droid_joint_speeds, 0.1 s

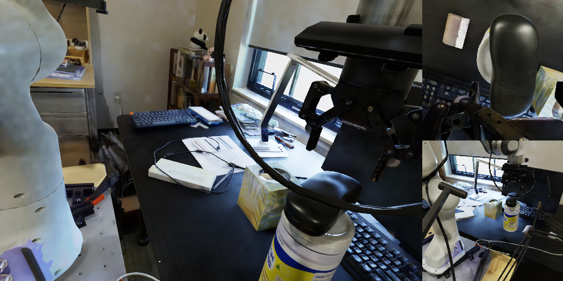R joints -18 -14 -8 -140 -2 128 -37, 407 -210 305, 1 -1 -100, -21 98 -1, 88. Camera 85 -369 455, 48 77 -43, 87 -47 14

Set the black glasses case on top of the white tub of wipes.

[0.00, 0.00, 0.00, -0.01, 0.00, 0.00, 0.00, 0.00]
